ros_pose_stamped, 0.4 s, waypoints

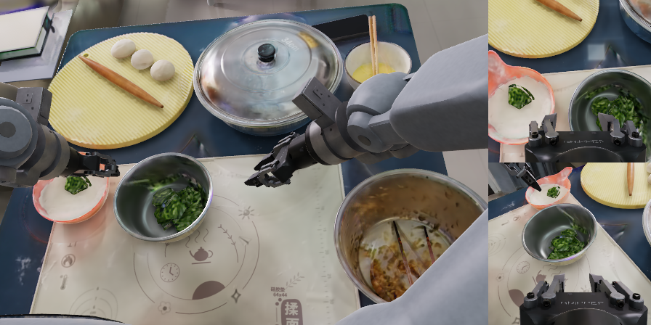R 420 -111 182, 18 66 -73, 90 -41 -15, 34. L 440 177 176, 40 -2 -91, -5 -100 0, 62. Camera -7 -197 856, 55 13 -82, 4 -99 -13
right_pose: {position: {x: 0.4198, y: -0.1106, z: 0.1822}, orientation: {x: -0.797, y: -0.478, z: -0.266, w: 0.255}}
right_gripper: {position: 0.0344}
left_pose: {position: {x: 0.4404, y: 0.1772, z: 0.1765}, orientation: {x: 0.978, y: -0.022, z: 0.206, w: 0.007}}
left_gripper: {position: 0.0619}

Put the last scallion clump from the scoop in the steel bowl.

right_pose: {position: {x: 0.4197, y: -0.1106, z: 0.1821}, orientation: {x: -0.797, y: -0.478, z: -0.266, w: 0.255}}
right_gripper: {position: 0.0355}
left_pose: {position: {x: 0.4651, y: 0.2305, z: 0.1367}, orientation: {x: 0.956, y: 0.222, z: 0.186, w: -0.038}}
left_gripper: {position: 0.0611}
